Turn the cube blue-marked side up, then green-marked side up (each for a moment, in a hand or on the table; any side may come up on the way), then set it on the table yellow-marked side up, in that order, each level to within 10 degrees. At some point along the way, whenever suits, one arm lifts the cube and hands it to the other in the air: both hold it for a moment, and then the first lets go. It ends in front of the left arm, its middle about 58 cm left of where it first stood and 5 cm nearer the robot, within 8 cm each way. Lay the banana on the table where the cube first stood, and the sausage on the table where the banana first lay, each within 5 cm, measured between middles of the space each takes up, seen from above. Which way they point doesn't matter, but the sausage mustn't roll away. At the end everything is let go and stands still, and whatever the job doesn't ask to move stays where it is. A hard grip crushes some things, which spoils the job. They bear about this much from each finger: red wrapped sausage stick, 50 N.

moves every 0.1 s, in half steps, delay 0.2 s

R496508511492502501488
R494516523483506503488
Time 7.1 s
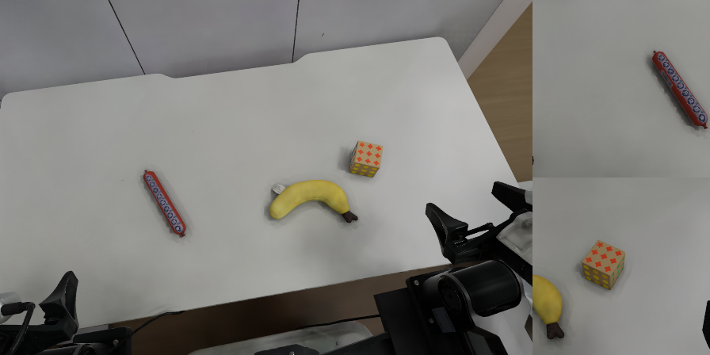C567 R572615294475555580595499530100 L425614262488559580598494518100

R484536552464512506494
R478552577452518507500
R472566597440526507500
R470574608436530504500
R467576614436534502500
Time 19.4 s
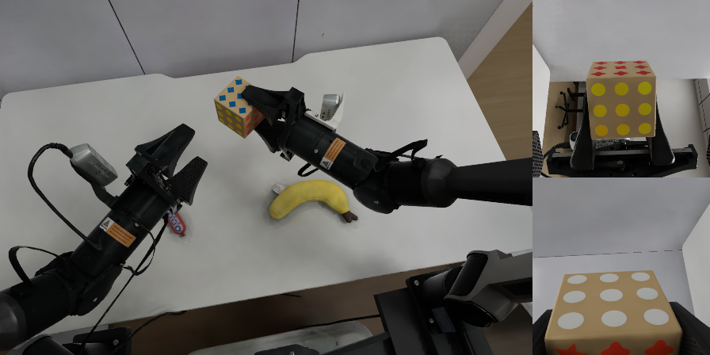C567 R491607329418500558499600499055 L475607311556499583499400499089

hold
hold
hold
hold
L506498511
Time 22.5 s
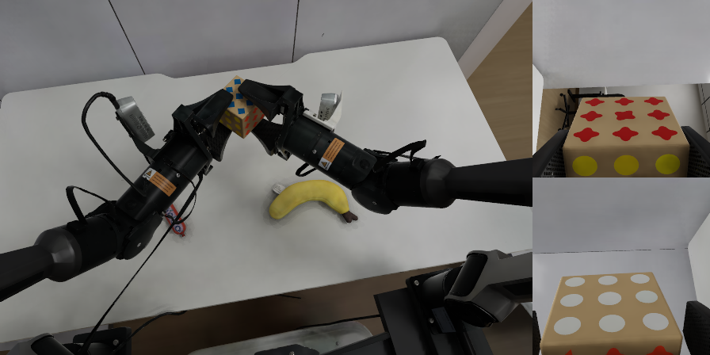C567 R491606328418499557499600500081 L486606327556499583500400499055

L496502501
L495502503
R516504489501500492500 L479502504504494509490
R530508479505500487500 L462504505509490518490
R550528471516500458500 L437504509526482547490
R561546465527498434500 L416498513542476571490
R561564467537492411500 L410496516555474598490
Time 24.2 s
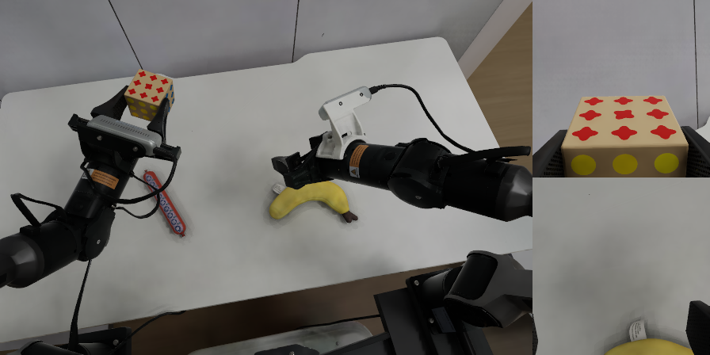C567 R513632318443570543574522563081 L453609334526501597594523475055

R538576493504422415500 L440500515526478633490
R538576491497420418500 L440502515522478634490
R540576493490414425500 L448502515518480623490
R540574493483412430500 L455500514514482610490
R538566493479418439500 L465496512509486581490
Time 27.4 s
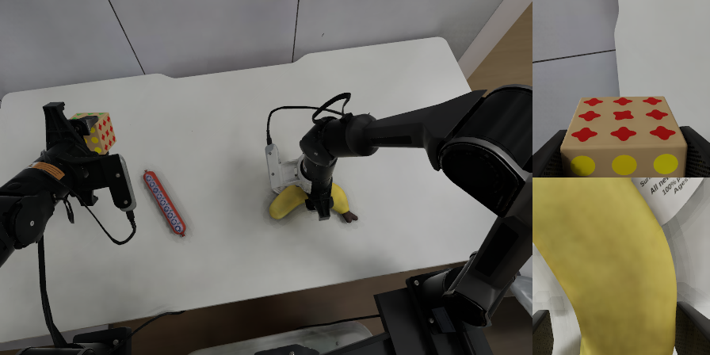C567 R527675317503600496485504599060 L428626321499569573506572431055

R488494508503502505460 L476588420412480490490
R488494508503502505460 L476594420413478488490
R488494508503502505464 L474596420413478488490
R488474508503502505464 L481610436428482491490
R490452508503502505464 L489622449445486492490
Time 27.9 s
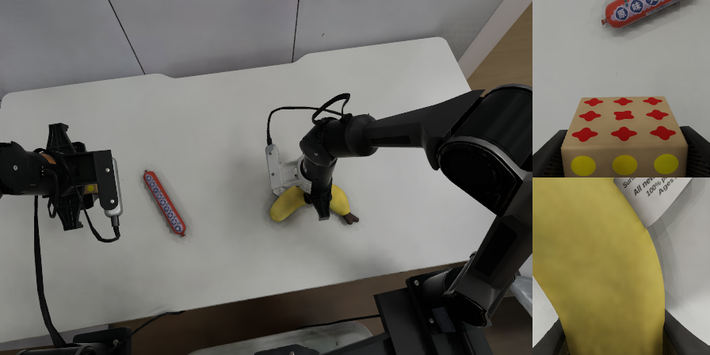C567 R527675317503600496485504599037 L422641307498597522521522405055

R500416512504506503490 L498614467466490496490
R512390512502508500490 L502604478480494496490
R522406514500510500490 L504582480488496498490
R526432515500512500490 L503568482492498499490
R519466508498508500490 L504550480492498499490
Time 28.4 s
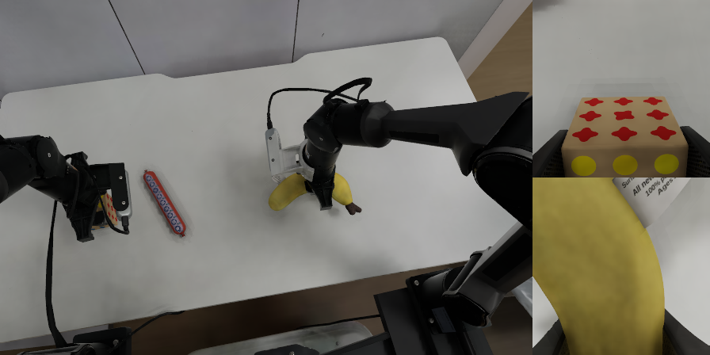C567 R527660321500600500487500599037 L420661303500600500527500404055

R508484501 L504540480492498499490
R502492500 L501522482494500499490
R498494500 L501510484494502499490
R498494500 L501508482494502499533
R496494497 L503508482492502499533
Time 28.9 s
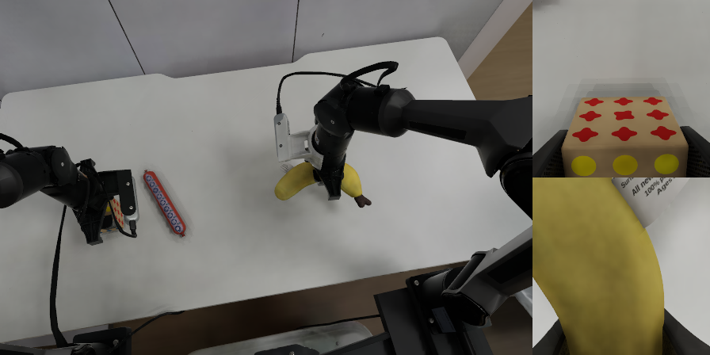C567 R530656322501600499491501600036 L420666303500600501528501404055

R498494498 L503508482494502499527
R498496500 L503508482494500499508
L503508484494500499500
L503510482494500499500
L503508484494502499500
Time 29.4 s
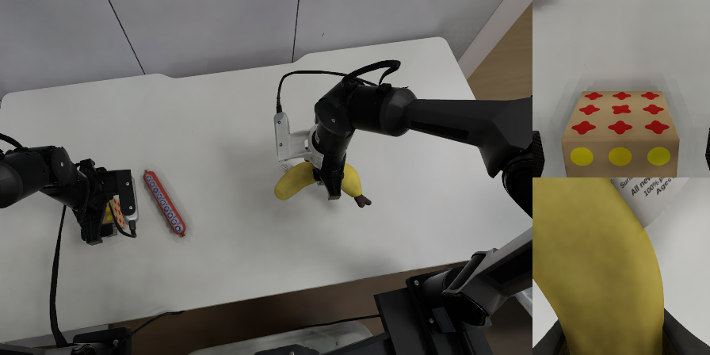C567 R530656322501600499491501600036 L420666303500600501528501404088

L502508488
L501504492
L501504494
L501504496
L501502496
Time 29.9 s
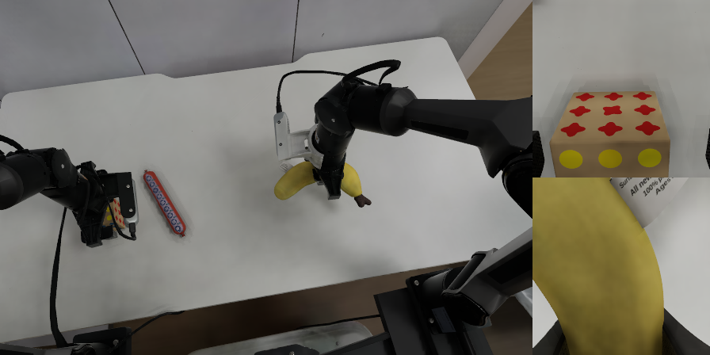C567 R530656322501600499491501600036 L420666301500600499527499404088

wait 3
R514500511500506500490 L500480500500496500500
R529498522500512500490 L500458502500492500500
R561498546500526500490 L511414508500464500500
R588498565500538500490 L521378518504438501500
R611502582500546500490 L538386525504400501500
R621504592500550500490 L554410526502376500500
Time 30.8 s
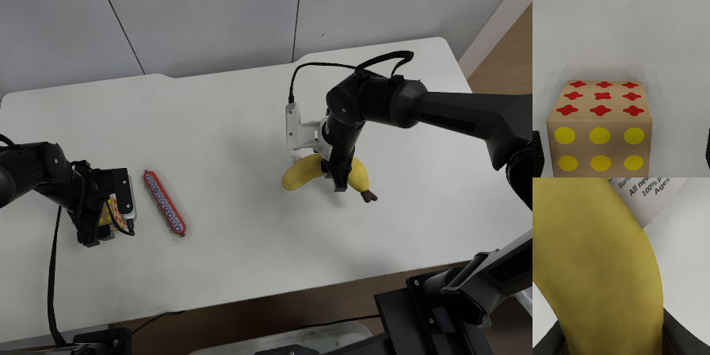C567 R538656328500600499504501600036 L421657301501600497541497409088

R605536581498542500490 L562450528502360500500
R588570563498534500490 L564472530502354500500
R552586536498520502490 L565496532504354501474
R526586523500510502490 L567514535502354500474
R509572508 L562534536502368500486
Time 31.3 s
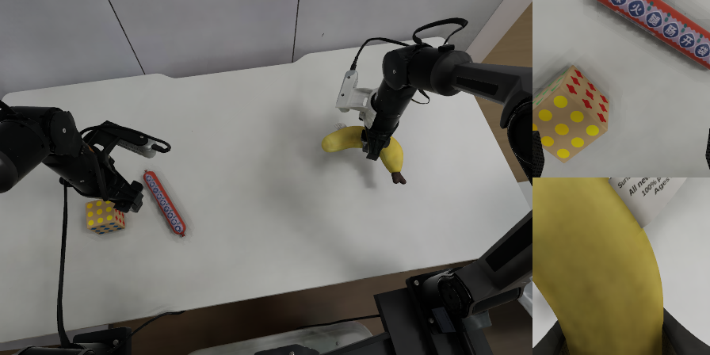C567 R560664343500600497534503594036 L435648306501600497599498490070

R502562500 L558546537504384503500
R500546498 L544542535508416501500
R500536498 L533534531508444501500
R500518500 L518516526508472499500
R500506502 L511506518508488501500
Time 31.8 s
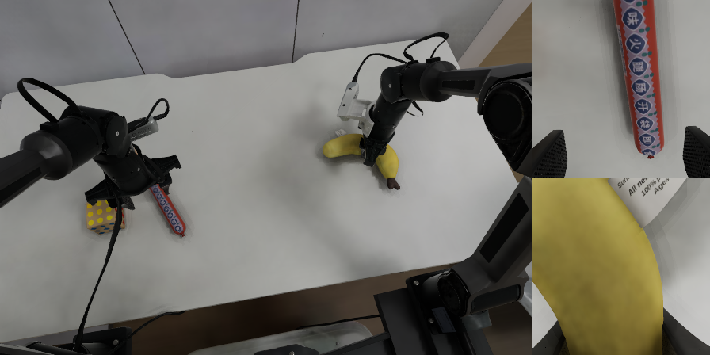C567 R560673344500600497535503594036 L444656309501600495585502552062

R500502502502500500538 L507498516508496501500
R500502502502500500538 L505496515506498501500
R500504502502500500531 L504496513
R500504502502500500511 L504494513
L504494513
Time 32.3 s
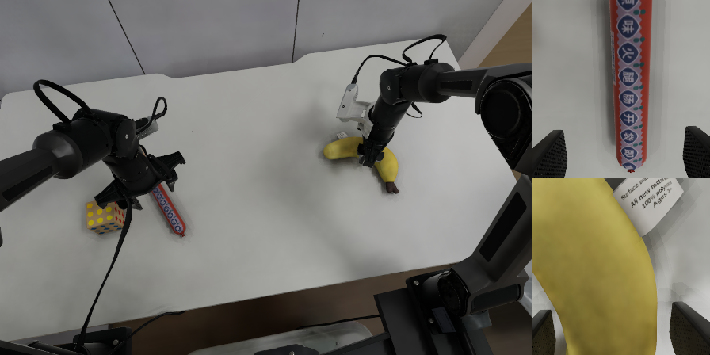C567 R560674344499600497535503594073 L445658310500600496582502557062

L502494511
L503496507
R500482498 L501498504
R501460496
R501422496
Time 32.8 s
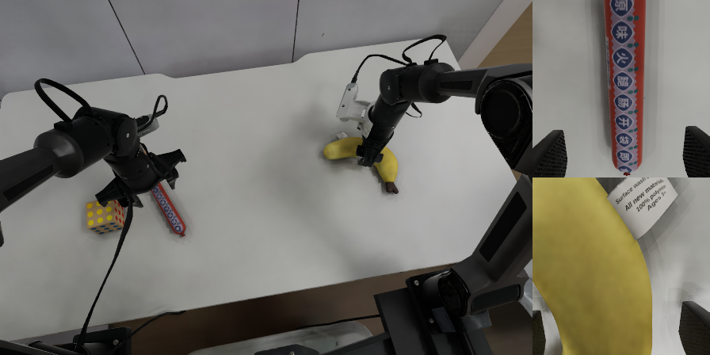C567 R560673344499600499535501594073 L445657311500600498582501557062

R501390496
R500400498
R501422496
R499458494
R499480494
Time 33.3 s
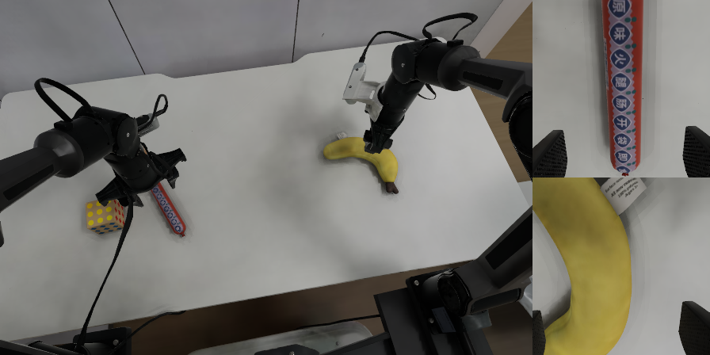C567 R560657345499600500535500594073 L445657311500600498582501557062

R499490496
R498492498
R498492498
R498494498
R498496500
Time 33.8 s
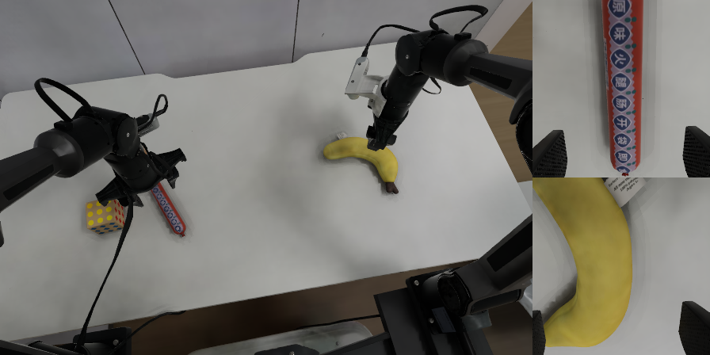C567 R561655345499600499535502594073 L445657311500600498582501557062

hold
hold
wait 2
L497516504
L494532509
L492560511500502500494
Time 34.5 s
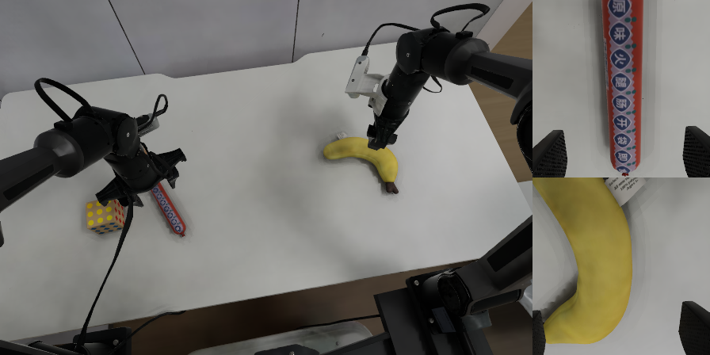C567 R561654345499600498535502594073 L446658312500600498582501557062

L491580506500502500494
L490580498498502500488
L491574492496502501488
L492552490496500501493
L494538489
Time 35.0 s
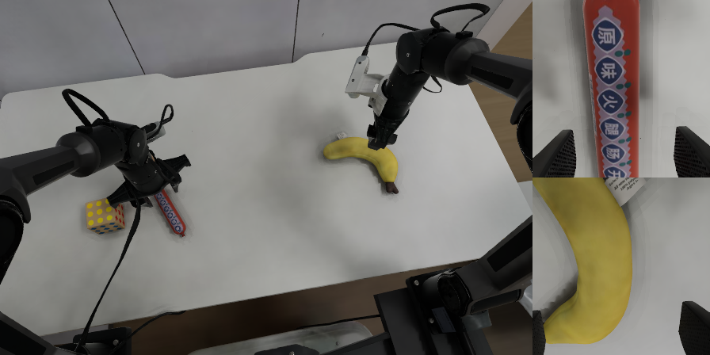C567 R561654345499600498535502594073 L445671314500600499583500556047

L496518491498500500491
L497504493500498500494
L497500493500498500488
L496500491498498500488
L496500491498500500488
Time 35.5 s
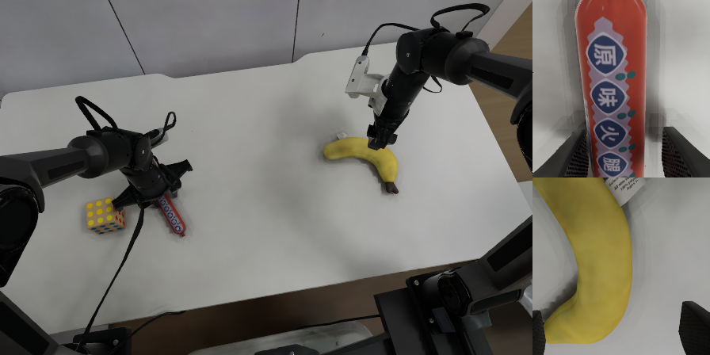C567 R561654345499600498535502594073 L445674314500600499583500556032

L496500491498500500488
L498500491498498500488
L498500491498498500488
L498500491498498500488
L497500493498500500494
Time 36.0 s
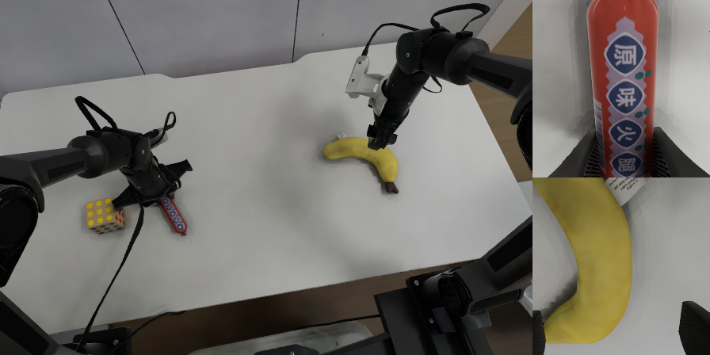C567 R561654345499600498535502594073 L444674314500600499583500556024

L499500496498500500494
L500488498500500500494
L500476498500500500504
L510446500500504500500
L520422500500506502500
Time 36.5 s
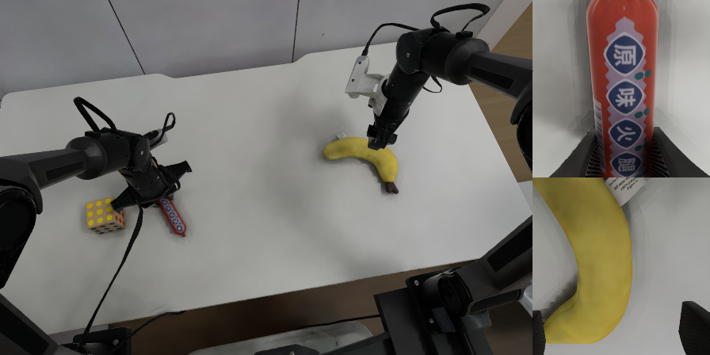C567 R561654345499600498535502594073 L444672313500600499583500556024

L538418501500512500500
L556426506502518500500
L552450506500516500500
L542468504500514500500
L526482505502508500500
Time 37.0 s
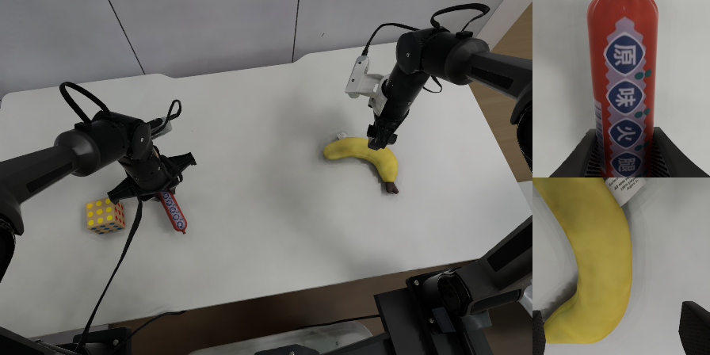C567 R561654345499600498535502594073 L451660313500600498587501549024

L515488507
L509490508
L506490509
L506490509
L507492507
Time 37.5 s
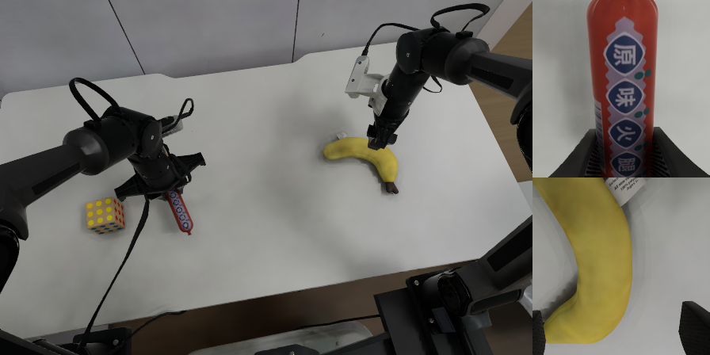C567 R561654345499600498535502594073 L453659312500600498589501546025

L503494505
hold
hold
hold
hold
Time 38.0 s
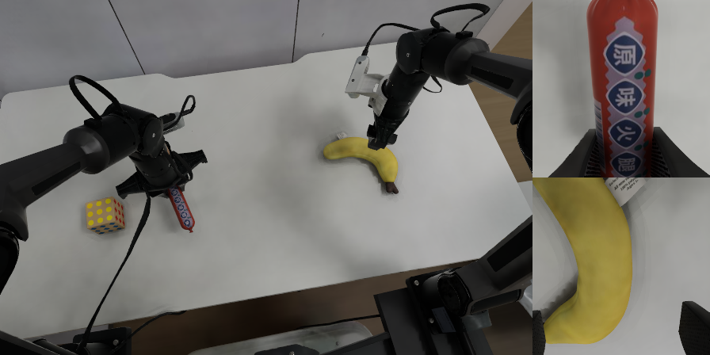C567 R561654344499600499535502594073 L454658313500600499589501546025

R507488493503510507500 L516500501500506500500
R516476489508518512500 L535498500500512500500
R533450474520540526500 L578498498500524500500
R549432464528558538500 L611502494498534500500
R560416460538574546500 L640506491498542500500
R565408459544580547500 L652508490496544499500
R567410457549584544500 L658508491496542501500
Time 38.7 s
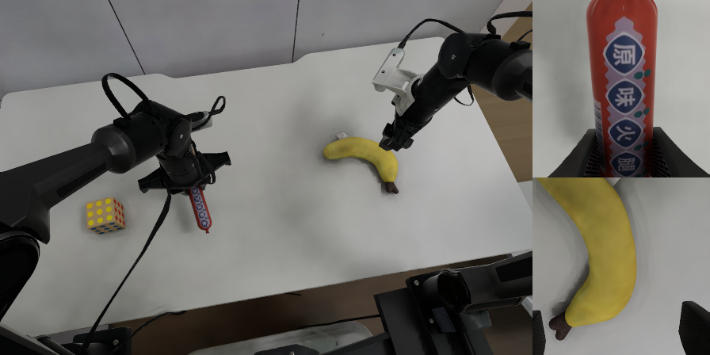C567 R569641337480596518566499575073 L474657313501600501597499526025

R569412458552584538500 L660506491498540502500
R564428463549578530500 L661510489498536502500
R559440468547570523500 L661516489498534502500
R547462478536552515500 L642538490497530504500
R535476484525536509500 L624556488497524504500
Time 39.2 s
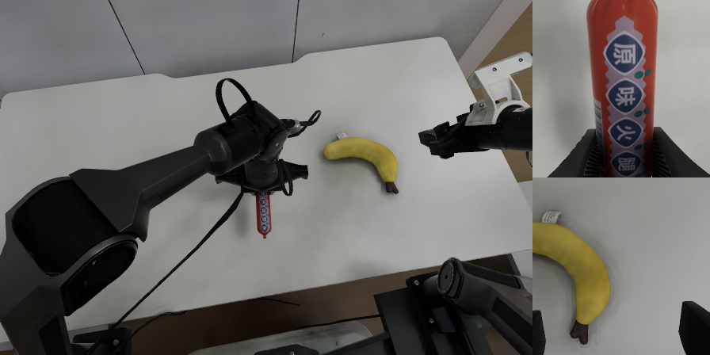C567 R580625328481577561596501529073 L509658313501600500600499499025

R521490494513520505500 L583570491497518506500
R514498499508510501500 L550576493497512506500
R508502501504506501500 L523568498497508504500
R506502501 L508558501
R506502501 L506542503
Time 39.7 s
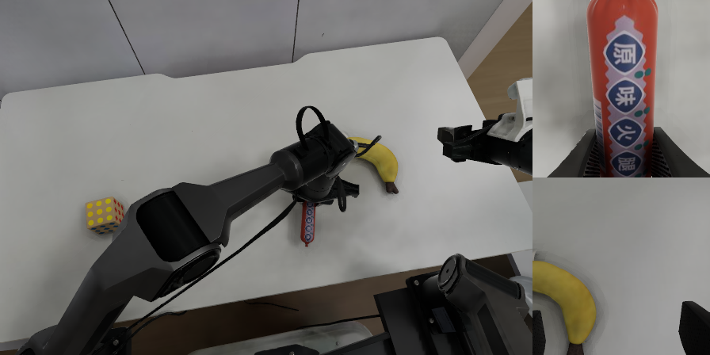C567 R583622326485571569598502519073 L524671310498600498599502490026

R506502501 L505532505
R506504501 L503516505
R504502501 L502504502500500498500
L500502502500500498529
L500504502500500500529
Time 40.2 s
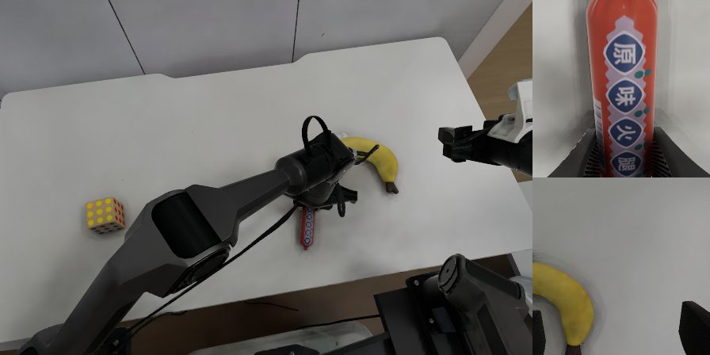C567 R584623327487571569598502518073 L524674311498600498599502489030

L500504502500500500518
L500504502
L500506502
L500506502
L500506500
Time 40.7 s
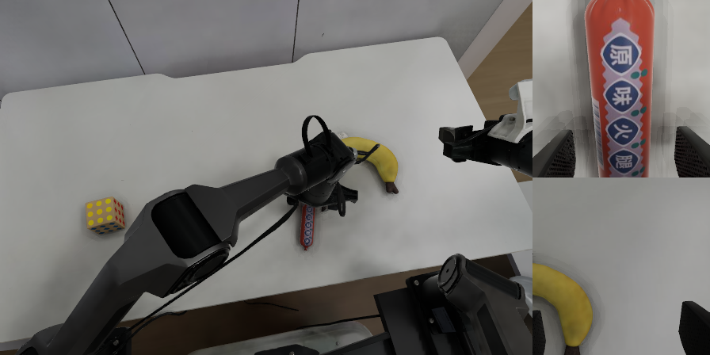C567 R584623327487571569598502517073 L524674311498600498599501489053

L496484499500502498500
L494464497503502494500
L493424495508500491500
L493394495511500486500
L495404495508500487500
L497426495508500491500
L497466493
L496492489
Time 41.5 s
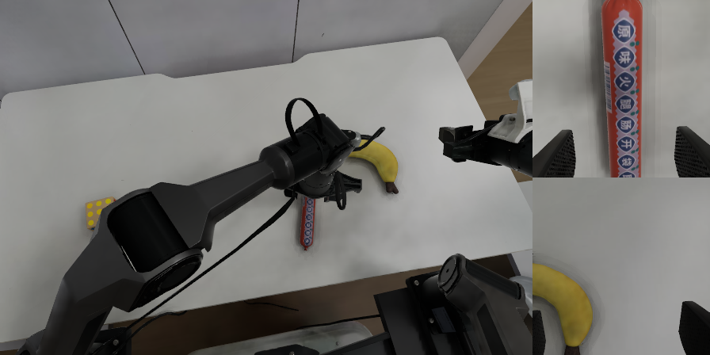C567 R584623327487571569598502517073 L524656311507600505599494489053

L494502489
L494504491
L495502493
L497502493
L497500493
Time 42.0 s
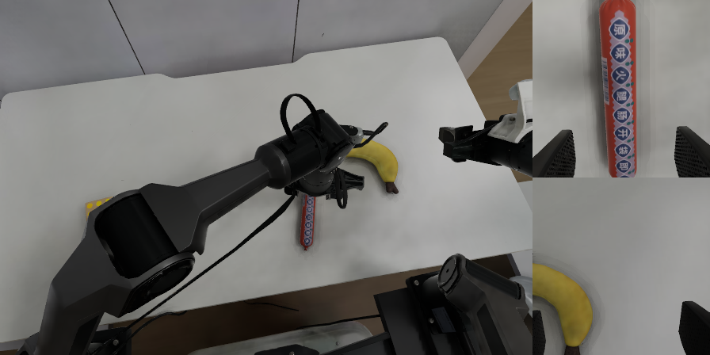C567 R584623327487571569599502517073 L524655311507600505599494489053

L497500495
hold
hold
hold
hold
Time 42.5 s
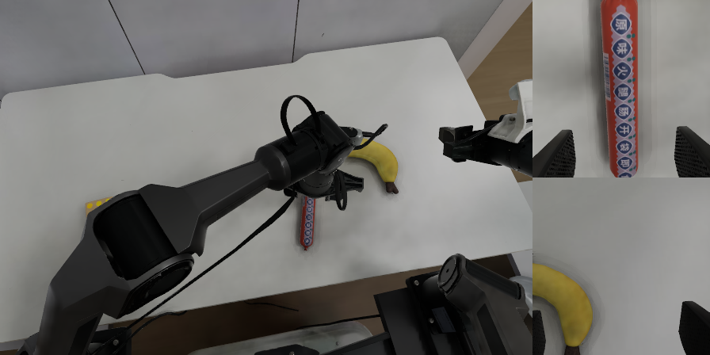C567 R584623327487571569599502517073 L523655310507600505599494489053

hold
hold
hold
hold
hold
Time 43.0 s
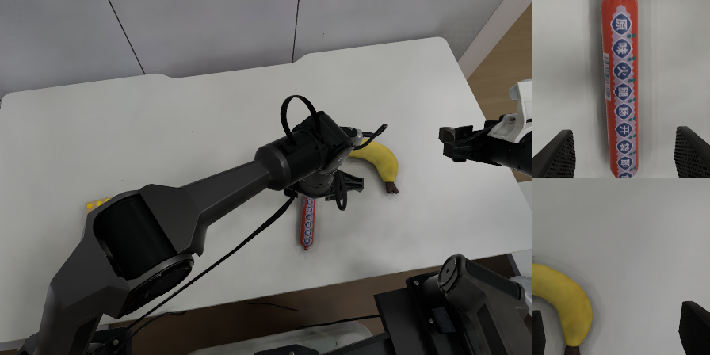C567 R584623327487571569599502517073 L523655310507600505599494489053

hold
hold
hold
hold
hold
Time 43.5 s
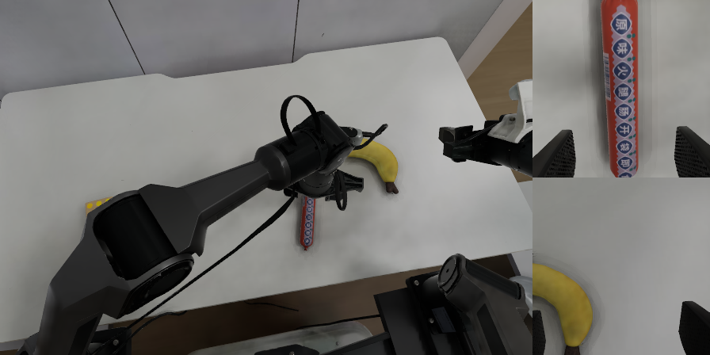C567 R584623327487571569599502517073 L523655310507600505599494489053

done
